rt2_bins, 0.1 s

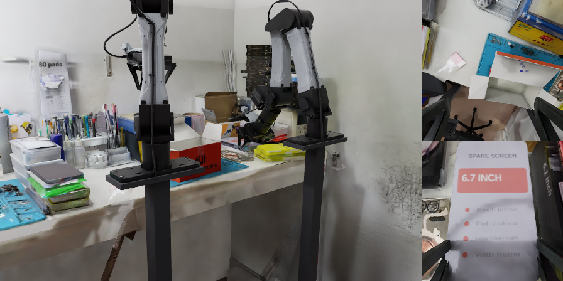R 310 -285 33, 61 1 -79, 0 -100 -1, 89. L 289 133 279, 13 5 -99, 37 -93 -1, 98. Camera -758 692 375, 78 -58 -22, -60 -80 0

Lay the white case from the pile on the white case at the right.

0 128 128 128 128 128 128 56 128 128 128 128 128 128 0
